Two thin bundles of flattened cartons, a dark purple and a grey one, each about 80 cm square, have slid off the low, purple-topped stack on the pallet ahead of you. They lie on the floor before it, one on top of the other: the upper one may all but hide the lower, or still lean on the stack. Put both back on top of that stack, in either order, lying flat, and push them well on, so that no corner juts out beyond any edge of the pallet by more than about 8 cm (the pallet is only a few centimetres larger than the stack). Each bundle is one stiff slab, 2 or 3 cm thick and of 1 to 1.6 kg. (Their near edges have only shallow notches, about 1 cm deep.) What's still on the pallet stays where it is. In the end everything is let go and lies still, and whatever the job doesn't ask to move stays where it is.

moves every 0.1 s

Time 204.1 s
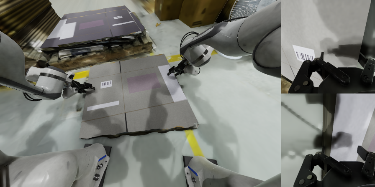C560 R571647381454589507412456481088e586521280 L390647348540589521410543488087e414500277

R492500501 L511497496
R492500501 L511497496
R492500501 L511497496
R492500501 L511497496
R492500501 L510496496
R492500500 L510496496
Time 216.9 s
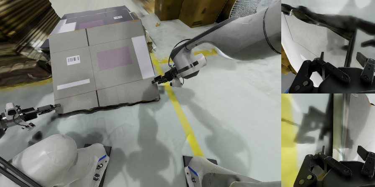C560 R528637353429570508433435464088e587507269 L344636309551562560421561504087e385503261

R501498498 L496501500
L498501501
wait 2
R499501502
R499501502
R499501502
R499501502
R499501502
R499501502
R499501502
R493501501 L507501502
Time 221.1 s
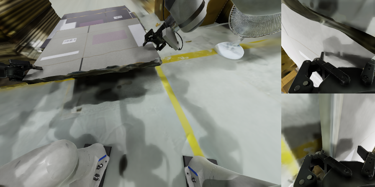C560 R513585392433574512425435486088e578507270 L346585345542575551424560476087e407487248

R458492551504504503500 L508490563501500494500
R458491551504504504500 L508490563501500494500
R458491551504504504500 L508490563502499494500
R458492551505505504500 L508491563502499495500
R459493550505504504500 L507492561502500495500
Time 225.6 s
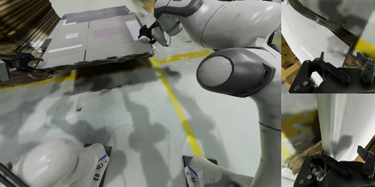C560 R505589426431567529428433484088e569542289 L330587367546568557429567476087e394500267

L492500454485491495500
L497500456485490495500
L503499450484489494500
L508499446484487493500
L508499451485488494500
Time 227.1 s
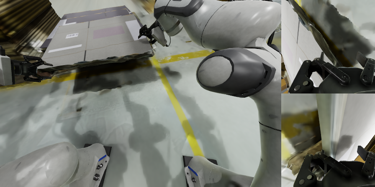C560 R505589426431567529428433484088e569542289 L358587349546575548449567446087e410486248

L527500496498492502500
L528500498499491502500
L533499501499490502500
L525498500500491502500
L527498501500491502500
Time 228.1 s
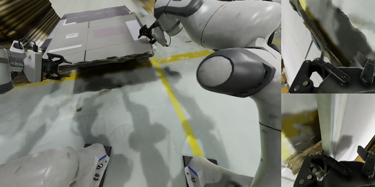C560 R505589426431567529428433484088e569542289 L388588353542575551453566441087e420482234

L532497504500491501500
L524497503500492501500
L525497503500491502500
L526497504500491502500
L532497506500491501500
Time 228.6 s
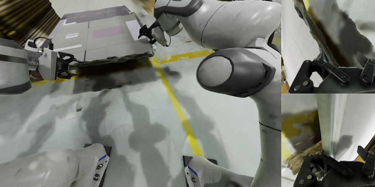C560 R505589426431567529428433484088e569542289 L403589355539575553456566439087e424482230

L524496504500492501500
L524496505501492501500
L526496505501491501500
L532496507501491501500
L523496505500492501500
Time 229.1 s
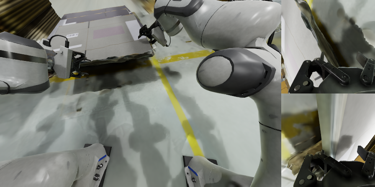C560 R505589426431567529428433484088e569542289 L418589358537575555459567437087e426482229

L524496507501492501500
L525496510501491501500
L527496511501490501500
L528497515502489501500
L523498518502489500500
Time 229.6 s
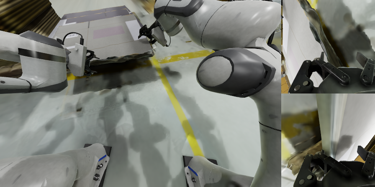C560 R505589426431567529428433484088e569542289 L432588361534573559464568436087e428482229

L517500519502490500500
L507501518501491501500
L502500521501492501500
L500500522502493501500
L499499521502493501500
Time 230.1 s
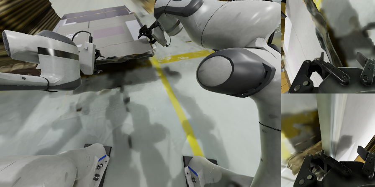C560 R505589426431567529428433484088e569542289 L439589364532572562470569435087e430482232

L499500520502494502500
L498500519502494503500
L497500518502495503500
L497499517502495503500
L496499517501495503500
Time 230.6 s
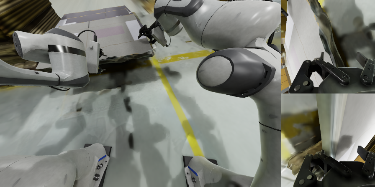C560 R505589426431567529428433484088e569542289 L442589367530571564473570434087e430482235

L494499515501496503500
L492499513501496503500
L491499511501496502500
L490499510501497503500
L490499509501497503500
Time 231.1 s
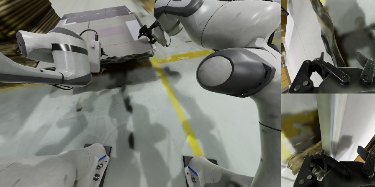C560 R505589426431567529428433484088e569542289 L443589368529571564474571434087e431482237

L490499509501497503500
L492499508501498502500
L494500506
L496500504
L497500501
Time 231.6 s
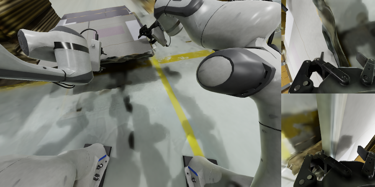C560 R505589426431567529428433484088e569542289 L441589370526571566473571434087e431482239

hold
hold
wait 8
L499499505
L497499512
L495499519
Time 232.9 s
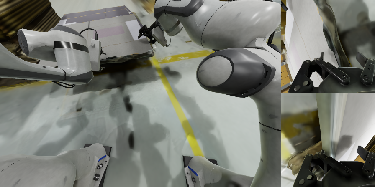C560 R505589426431567529428433484088e569542289 L440588371526570566474571435087e431483240

L494501524
L494502527
L494503528
L495497528500500498500
L495491527
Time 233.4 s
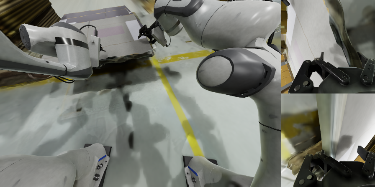C560 R505589426431567529428433484088e569542289 L438587377525570567472571436087e430483244

R512501500 L494485530502499497500
R526502500 L493477537504499496500
R539503499 L489474551506498496500
R552503497 L484472563508496496500
R546502495 L484473557507496497500
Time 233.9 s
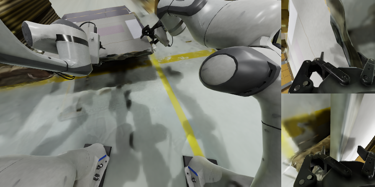C560 R511590427432567530427433485088e572540288 L437585384526569568475573436087e430484248

R546499485 L482475560508496497500
R544497475500498500500 L481477562508495498500
R539497473 L482477558508496498500
R542496467 L480477560509496499500
R544496462 L479478561509495499500
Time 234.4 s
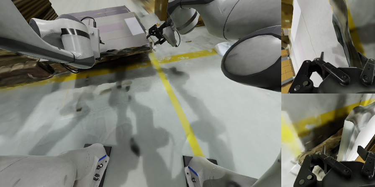C560 R522588422431566528429432485088e579530285 L434584397524565572480576438087e430488258

R545497459 L478477561509495499500
R547497455 L477477562509495500500
R549497453 L476477563509495500500
R548498453 L477478562509495500500
R548498452502501498500 L476478562509494500500
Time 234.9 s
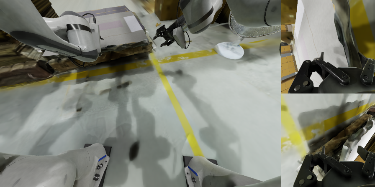C560 R534586411430566527429431485088e586516276 L431583410522561576484579441087e430492267

R548498452502501498500 L476478562508494500500
R546498453502501498500 L476478561508494500500
R536500464502501497500 L475478564507493500500
R525501473502501498500 L474479568506492499500
R516502482503501498500 L476480560505493499500
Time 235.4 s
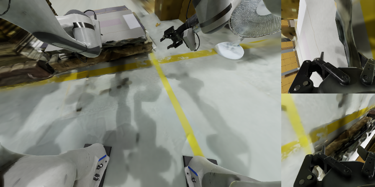C560 R543584400431567527428432486088e589506268 L426582425518559579487581443087e430499277

R512503488503500499500 L476481562505492499500
R513504492503501499500 L475481563505492500500
R515503494503501499500 L479480557505492500500
R514503495 L479480560505492500500
R509501496 L479481562505491500500
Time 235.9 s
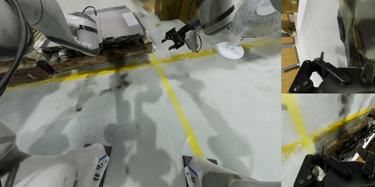C560 R546585398431567528428432485088e590504266 L421581439513558580490581443087e432508287

R503500497 L481481556504492500500
L480482558505492500500
R498499500 L480483560504493499500
L483483554504494499500
R500500502 L481484557504494500500
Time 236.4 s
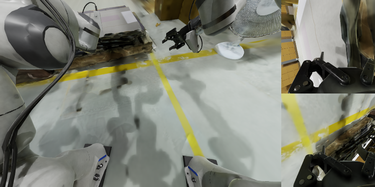C560 R546585397432567529428433484088e590503265 L417580454506558581495581442087e435520296

R501501502 L481485559504493500500
R500501502 L484486551504494500500
R500501502 L485489549505494501500
R500501502 L486491547504495501500
R500501502 L488494539504495500500
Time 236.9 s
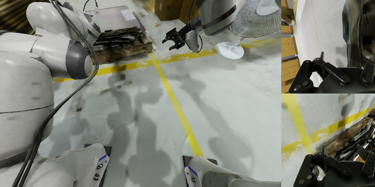C560 R546585397432567529428433484088e590503265 L413579466502558581498581442087e436535303

R500501502 L489497531504496500500
R500501502 L490500520504497500500
R500501502 L489501512504498500500
R500501502 L489498500503498500500
R500501502 L489494491503498500500
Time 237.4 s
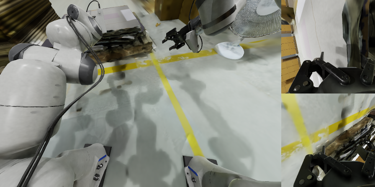C560 R546585397432567529428433484088e590503265 L414581472501557582499582443087e434544306

R500501502 L492494478503498500500
R500501502 L496494465
R500500502 L498492452499500500500
R500500502 L501489442497501499500
R500499502 L503490448495502498500
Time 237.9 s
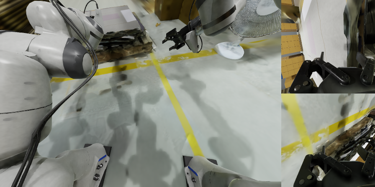C560 R546585397432567529428433485088e590503265 L413577464499551586498586449087e437532302

L506496444492504498500
L504501441491506498500
L502502438491507498500
L501500435490508498500
L501496434490509498500
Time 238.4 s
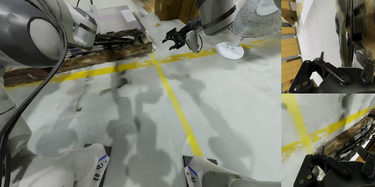C560 R547585398432567529428433484088e590504265 L413571449503556583495583444087e435513291

L503495435490510497500
L505498444491509497500
L505500449492508497500
L505502455492508497500
L505504460493507498500
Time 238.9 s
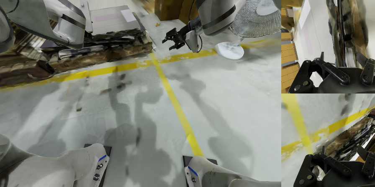C560 R546585398432567529428433484088e590504265 L413566436509560579493580440087e432501280

L503505464493507498500
L502505469494506499500
L502506473494505499500
L501506476495505499500
L501506477495504499500
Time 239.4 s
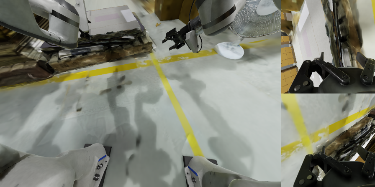C560 R546585398432567529428433485088e590504265 L413564429514562577491578438087e431496274

L500506478495504500500
L500506479495504500500
L500506481495504499500
L500507484495503499500
L499508487496503499500
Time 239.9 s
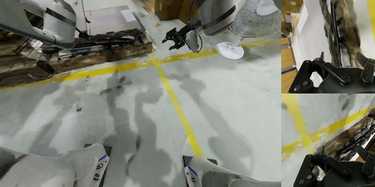C560 R546585398432567529428433485088e590504265 L413563426515563576490577438087e430494271

L499509488496502499500
L499510489496502499500
L499510490496502500500
L499507491497501500500
L500504494
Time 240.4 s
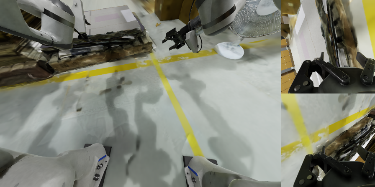C560 R546585397432567529428433485088e590504265 L412565423516565574488576436087e429494270

L502501497
L503500499
L502499501
hold
hold
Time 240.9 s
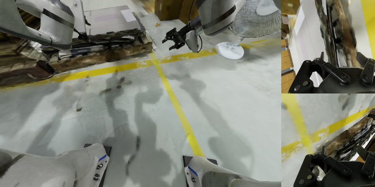C560 R546585397431567529428433485088e590504265 L413565422517566573488575435087e429493269

L499500502
hold
hold
hold
hold
